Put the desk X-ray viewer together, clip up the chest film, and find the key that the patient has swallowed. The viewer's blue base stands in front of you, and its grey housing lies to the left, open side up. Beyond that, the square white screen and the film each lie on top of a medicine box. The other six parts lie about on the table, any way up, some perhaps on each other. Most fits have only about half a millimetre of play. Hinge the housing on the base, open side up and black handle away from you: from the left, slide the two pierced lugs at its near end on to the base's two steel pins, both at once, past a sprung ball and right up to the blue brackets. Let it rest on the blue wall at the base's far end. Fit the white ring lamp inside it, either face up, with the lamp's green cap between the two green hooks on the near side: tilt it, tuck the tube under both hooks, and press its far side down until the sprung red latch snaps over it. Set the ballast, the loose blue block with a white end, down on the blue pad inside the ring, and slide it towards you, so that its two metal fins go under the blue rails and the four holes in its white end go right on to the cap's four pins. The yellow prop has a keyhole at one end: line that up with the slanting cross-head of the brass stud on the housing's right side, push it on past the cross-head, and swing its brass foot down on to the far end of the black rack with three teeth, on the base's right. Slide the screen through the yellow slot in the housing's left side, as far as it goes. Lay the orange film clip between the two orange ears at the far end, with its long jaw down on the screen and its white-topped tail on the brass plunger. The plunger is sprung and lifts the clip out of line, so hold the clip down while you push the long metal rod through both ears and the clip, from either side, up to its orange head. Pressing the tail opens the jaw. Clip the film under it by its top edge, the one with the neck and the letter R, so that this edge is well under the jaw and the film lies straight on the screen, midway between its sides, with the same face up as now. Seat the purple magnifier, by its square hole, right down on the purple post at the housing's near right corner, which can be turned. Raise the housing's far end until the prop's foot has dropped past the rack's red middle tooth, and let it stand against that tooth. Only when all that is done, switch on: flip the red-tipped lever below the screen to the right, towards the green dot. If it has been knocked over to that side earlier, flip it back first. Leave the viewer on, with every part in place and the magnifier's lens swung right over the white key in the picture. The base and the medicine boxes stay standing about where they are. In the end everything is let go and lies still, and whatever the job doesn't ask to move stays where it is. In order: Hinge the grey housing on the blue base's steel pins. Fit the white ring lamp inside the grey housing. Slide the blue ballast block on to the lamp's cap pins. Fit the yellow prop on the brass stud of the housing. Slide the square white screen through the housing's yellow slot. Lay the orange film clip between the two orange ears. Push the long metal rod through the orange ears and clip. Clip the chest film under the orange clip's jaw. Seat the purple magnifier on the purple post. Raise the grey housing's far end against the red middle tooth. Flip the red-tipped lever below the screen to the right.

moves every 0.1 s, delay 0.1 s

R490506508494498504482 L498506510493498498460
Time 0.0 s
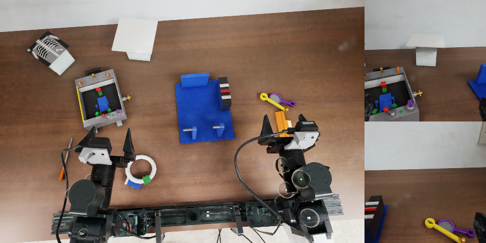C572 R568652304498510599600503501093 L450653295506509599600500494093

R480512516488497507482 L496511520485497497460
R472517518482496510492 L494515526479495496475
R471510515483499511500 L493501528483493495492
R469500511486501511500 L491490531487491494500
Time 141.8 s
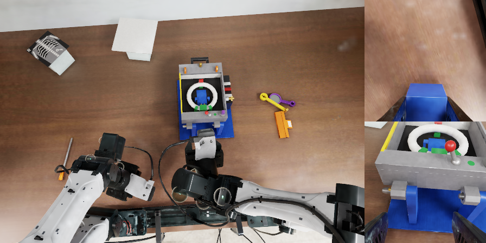C572 R512672294491546588599499511055 L461695258524597490469498405032

R526450521485487492500 L504455520505495503490
R523464519484484491500 L508466517500490505490
R519476515484482490500 L510473520498486506490
R514485512485482490500 L510479520497483506490
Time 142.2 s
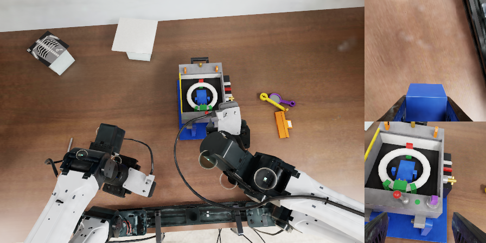C572 R527653303492560580598493516055 L464680262523597492471499404032

R515487512485481491500 L511479522497480507490
R518487515484481491500 L513476526498478508490
R514489513487483493500 L511478526500480508490
R513492515487481493500 L512478527500478508490
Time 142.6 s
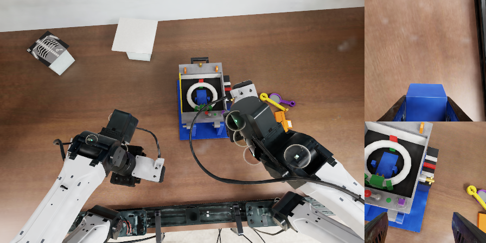C572 R537646307491573568595487527055 L469673268519598492486494401032

R518498516484481491500 L513477528500477509490
R515500515487484493500 L511480526501480507490
R515501517487482493500 L512480528502478507490
R520504518484482493500 L513479529501477508490
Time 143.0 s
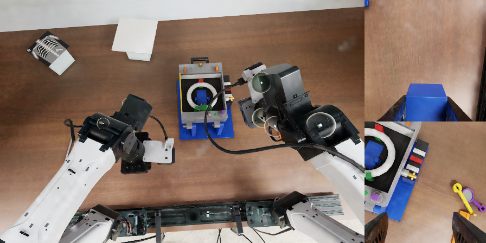C572 R545643312491583556591484539055 L473667274515599493505492400032

R516505517488484494500 L512483526502481507490
R517508519488483494500 L512484527503479507490
R523511518486483493500 L513483528503478508490
R520510519488486495500 L511485526503481507490
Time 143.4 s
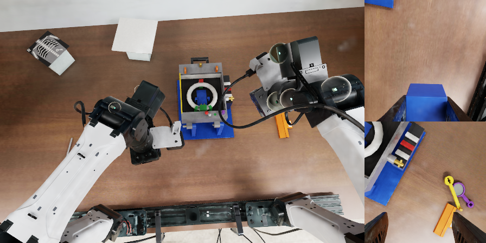C572 R553643317492591541585484550055 L478661281510599494523492403032

R521516519488485495500 L512487527504480506490
R523519520487484494500 L512486528505479507490
R522519519488486495500 L512488526505481506490
R523526518488486495500 L512490527505481506490
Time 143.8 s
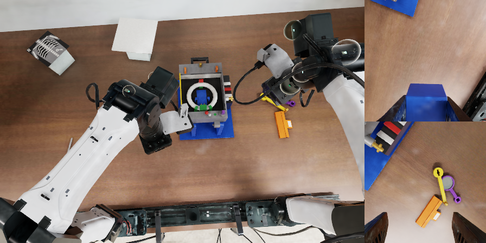C572 R562646322496596528578486561055 L483657287507600497540494409032

R524529517487487495500 L511490527505480506490
R525530517487488495500 L512491527505481506490
R523537516488488495500 L512493527506481505490
R523541514489489494500 L512494527506480505490
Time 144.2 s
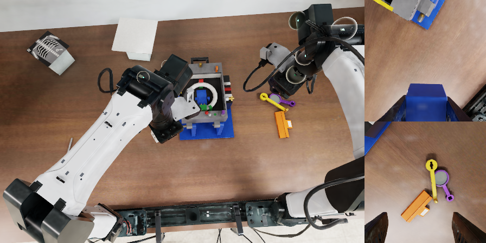C572 R569653327499599516571490570055 L488655294504600500555498417032

R523544513490490494500 L512494526506480505490
R521548512492492495500 L513495528506479505490
R518550509493494496500 L514496529507479505490
R514549501492495497500 L512498528507480505490
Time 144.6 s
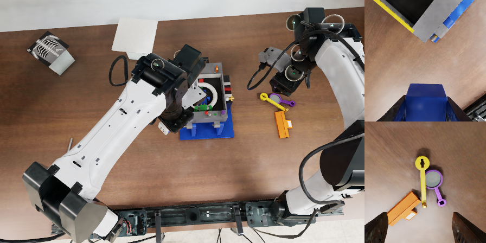C572 R574664333503599510564490576055 L493653300501600503569501428032

R511554495490496498500 L513500529508478505490
R510557494491497499500 L515500533509476505490
R508546492492498500500 L518502536510474505490
R506533489492499500500 L518505537510473504490
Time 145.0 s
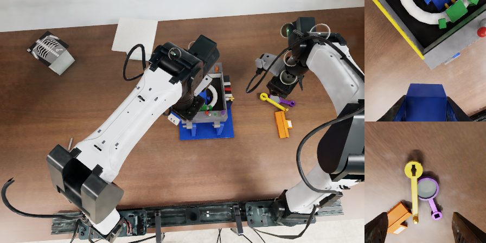C572 R576676335505600508562490578055 L498653308498600508582506443032

R505521491494499500500 L517507536511472503490
R505518493495499500500 L517508536512471503490
R505518492495499500500 L517509536513472502490
R505518492495499500500 L518510537513472502490
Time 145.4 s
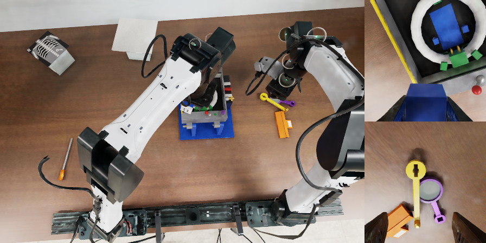C572 R576678335505600507562491578055 L504656317495599513592510463032

R504516493495499500500 L517511536513473501490
R502510496497500500500 L515510533512475501490
R501505498 L509508525510480502490
L506509520508484502490
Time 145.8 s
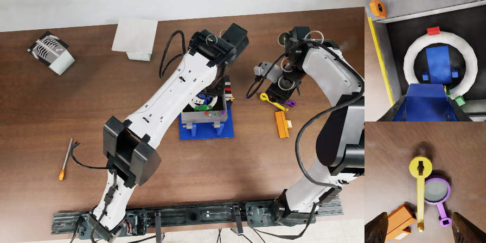C572 R577682333505600503561495579055 L512660327491597521599511490032

L503510517507488503490
L503511515506490503490
L502509512506493504490
L501508510505495504490
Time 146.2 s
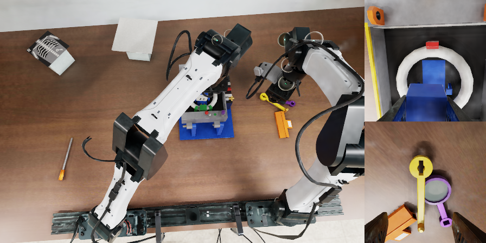C572 R578682333505600503561495579055 L513663330489597522599511501032

L501508509505497503490
L500510509504498503490
L498513506503498505490
L496516504501498506490
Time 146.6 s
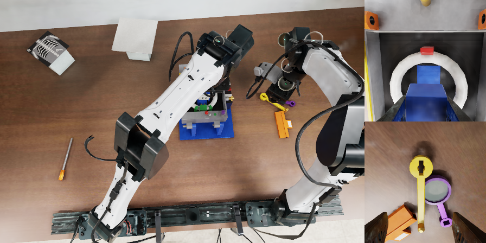C572 R578682333505600503561495579055 L515664331490597524599510503032

L496514504501498506490
L496513504502498505490
L496512504502499505490
L496511504502499505490
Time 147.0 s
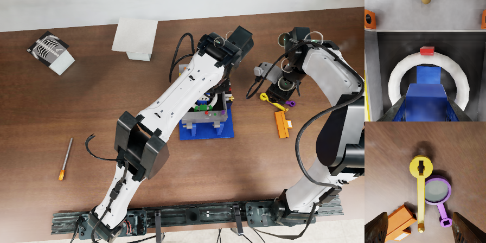C572 R578682333505600503561495579055 L515665331490597523599510503032

L496507504502499505490
L496506504502499505490
L497506504502499504490
L498505503501499503490
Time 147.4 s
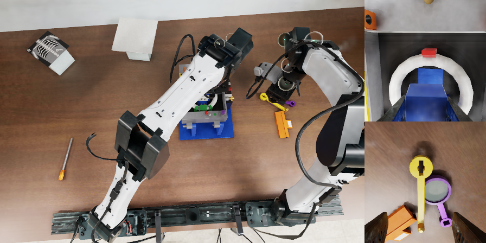C572 R578683333505600503561495579055 L514666332487596524599512504032

L499504502
L500502501
hold
L501498500
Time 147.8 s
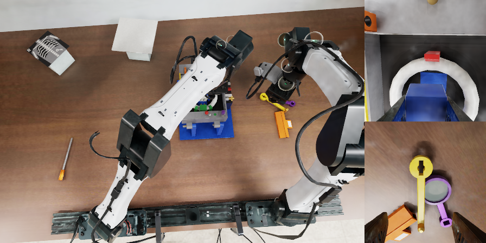C572 R578683333505600503561495579055 L513668332484596524599515504032

L501498500
L501498500
L501498500
L501498500
L501498500
L501498500
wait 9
L501502500
L501505500
L501507500501500500490
L501510500
L498510497
L497506496
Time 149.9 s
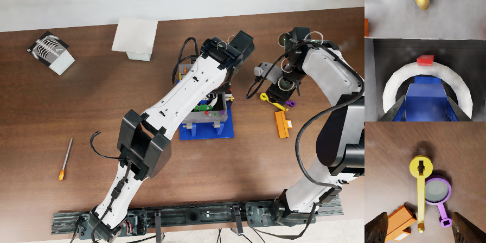C572 R578683333505600503561495579055 L515669333486595526599513505032

L496505497
L496504497
L496504497
L496504497
L497502498
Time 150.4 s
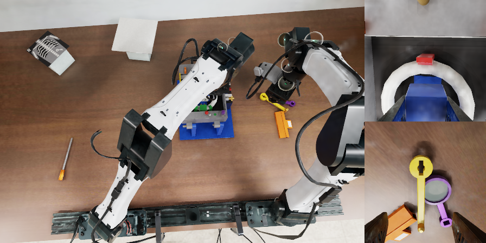C572 R578683333505600503561495579055 L515670333485596525599514505032

L498499499
L499496500
L498496500
L499496500
L498496500
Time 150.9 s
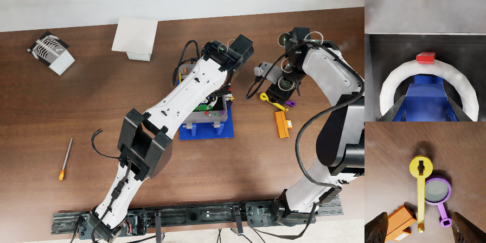C572 R578683333505600503561495579055 L514672332484596525599515504032

L499496500
L499496500
L499496501
L499497501
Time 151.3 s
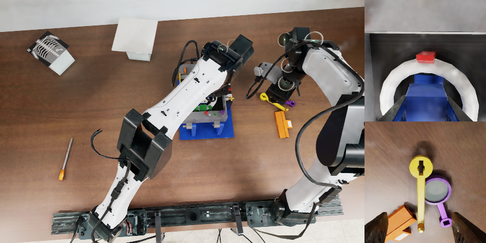C572 R578683333505600503561495579055 L514671332485596525599515505032

L499498501
hold
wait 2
L502499501
L504499501
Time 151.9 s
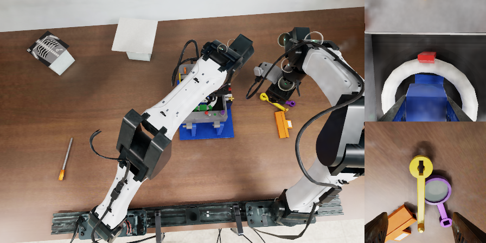C572 R578683333505600503561495579055 L514671332484596525599515505032

L504499502
L505499504
L505500504
L505500504
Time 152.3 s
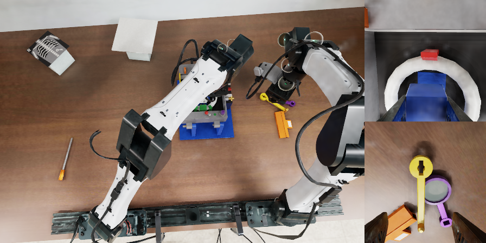C572 R578683333505600503561495579055 L514670331484596525599516504032

L505500504
L504503502
L503506500
L502507500
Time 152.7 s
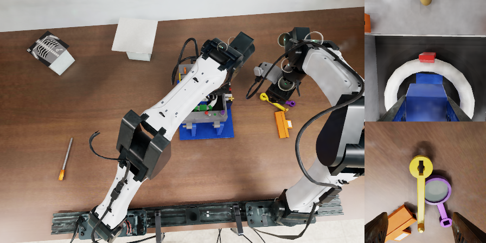C572 R578683333505600503561495579055 L514669332485595526599514505032

L502507500
L501507500
L501507500
L500505500
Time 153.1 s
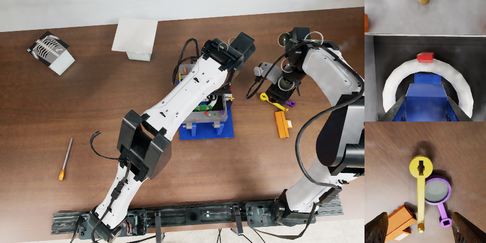C572 R578683333505600503561495579055 L515669332485595526599514505032

L500503500
hold
hold
L500504500500499498490
L500507500500500497490
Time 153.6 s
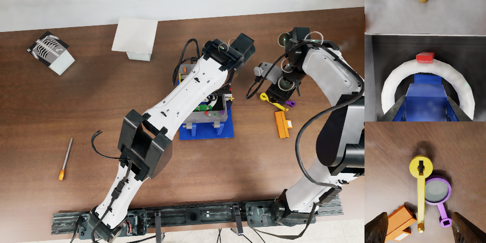C572 R578683333505600503561495579055 L515670332485595526599515505032

L500510499500500496490
L500509497498500496490
L501504494497500496490
L502499494497500495490
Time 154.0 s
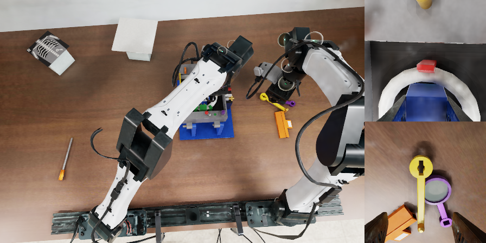C572 R578683333505600503561495579055 L514672334484594528599515506032

L502499494497500495490
L502499494497500495490
L502499494497500495490
L502499494497500496490
L502497494498501496490
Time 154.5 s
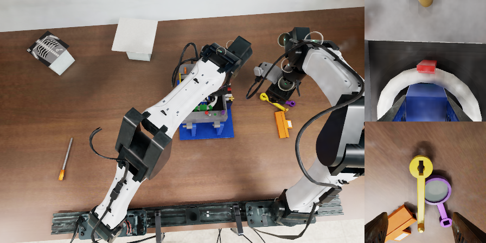C572 R578683333505600503561495579055 L514673334485595528599514506032

L502494496
L502493497
L502493499
L502494500
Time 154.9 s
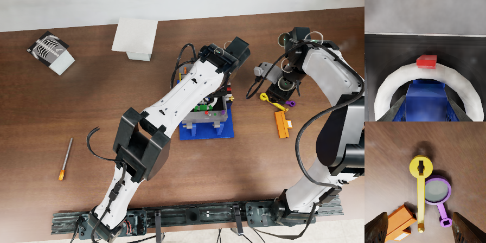C572 R578683333505600503561495579055 L514674332487596525599512506032

L502494500
L502494500
L502495500
L501497501
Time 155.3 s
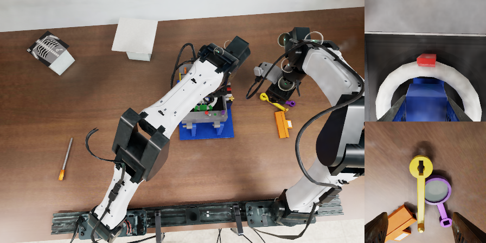C572 R578683333505600503561495579055 L514673332488596526599511506032

hold
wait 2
L500502501500500498490
L500505501501500494490
L499508500500500492490
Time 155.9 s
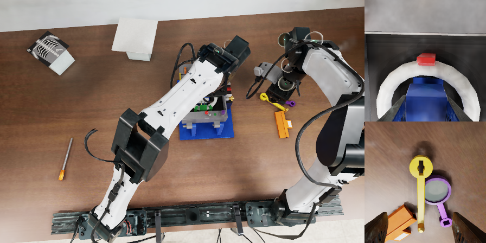C572 R578683333505600503561495579055 L514672332489596526599510505032

L499510500499500490490
L499510500498500493490
L499509499498500496490
L500509499
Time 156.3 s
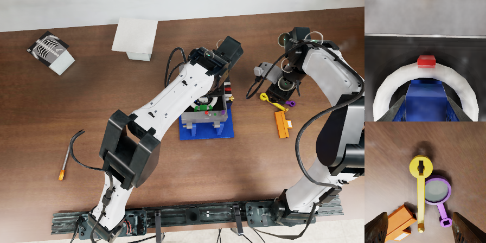C572 R578683333505600503561495579055 L514673333497596528600502505032

L499508499
L500509498
L500508499
L500508499
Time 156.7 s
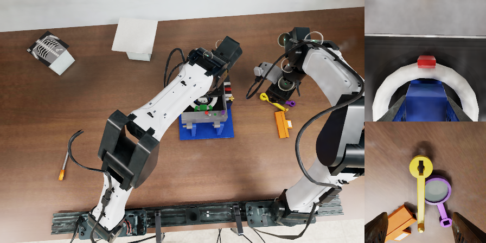C572 R578683333505600503561495579055 L514673333498596529600501505032

L500507498
L500507499
L500507499
L500506499
L500506499
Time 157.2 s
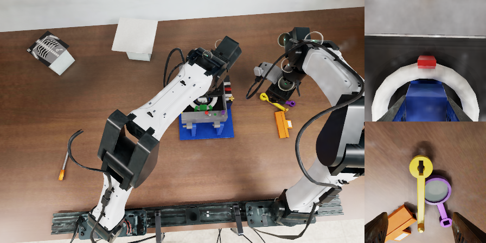C572 R578683333505600503561495579055 L514673333499596528600500505032

L500506499
L500506499
L500505499
L500504499
L499504499
L500504499
L500504499
L500504499
L500503499
L500503499
L500503500
L500503500
L500503500
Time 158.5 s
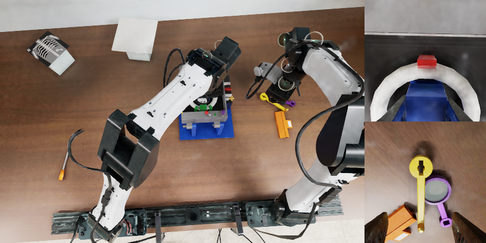C572 R578683333505600503561495579055 L514674332499596527600500505032

hold
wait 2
L500501500500500501514
L500501500500500501508
L500501500500500501507
